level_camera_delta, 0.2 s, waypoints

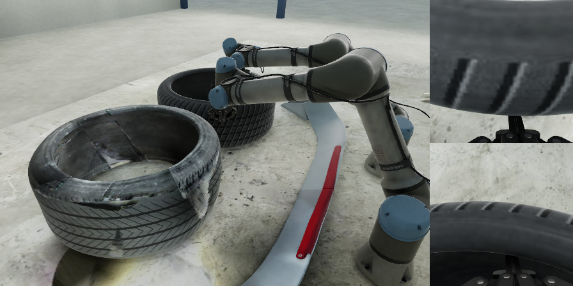R 156 584 1722, 29 73 62, 89 3 -45, 0. L 30 623 1216, -3 94 33, 100 0 9, 1. Camera 788, 0 51 86, 100 0 0

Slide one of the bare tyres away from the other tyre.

R505492510502501501500 L503498510501501500499
